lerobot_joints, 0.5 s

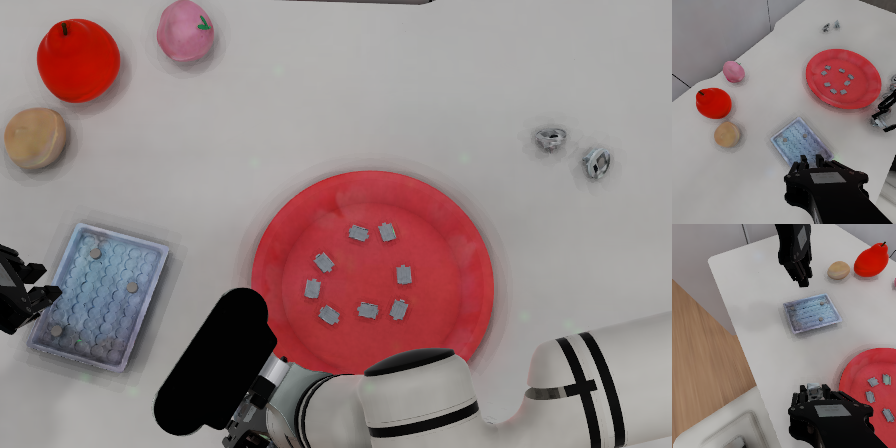R joints 69 118 -155 -90 -142 -63 228, 211 116 70, 16 37 -92, 89 -46 -4, 31. L joints -22 -51 140 97 86 35 -147, 306 297 120, 24 -29 -93, -77 -64 0, 19. Camera 109 38 780, 36 1 -93, 2 -100 0
{"right_j1.pos": 68.7, "right_j2.pos": 117.5, "right_j3.pos": -154.9, "right_j4.pos": -90.4, "right_j5.pos": -141.8, "right_j6.pos": -62.5, "right_j7.pos": 227.9, "right_grip.pos": 50, "left_j1.pos": -22.3, "left_j2.pos": -51.2, "left_j3.pos": 139.9, "left_j4.pos": 97.2, "left_j5.pos": 85.8, "left_j6.pos": 34.6, "left_j7.pos": -147.2, "left_grip.pos": 31}

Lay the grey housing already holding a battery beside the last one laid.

{"right_j1.pos": 62.0, "right_j2.pos": 118.0, "right_j3.pos": -163.2, "right_j4.pos": -89.1, "right_j5.pos": -151.9, "right_j6.pos": -52.2, "right_j7.pos": 226.3, "right_grip.pos": 29, "left_j1.pos": -22.3, "left_j2.pos": -51.2, "left_j3.pos": 139.9, "left_j4.pos": 97.2, "left_j5.pos": 85.8, "left_j6.pos": 34.6, "left_j7.pos": -147.2, "left_grip.pos": 32}
